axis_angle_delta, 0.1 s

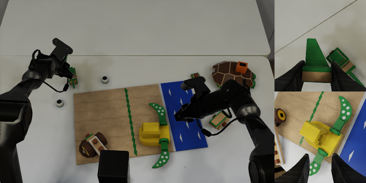R 314 -140 182, 17 55 -82, 56 -74 -38, 25. L 551 295 114, 68 -1 -73, -38 -86 -34, 31. Camera -239 -34 1082, 58 3 -82, 6 -100 0

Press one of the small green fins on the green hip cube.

right position: -0.3 2.3 1.2; rotation: 0.64 0.12 0.75 8.3; gripper: 2.5
left position: -1.4 -2.4 1.7; rotation: 0.49 -0.51 -0.71 8.8; gripper: 0.0
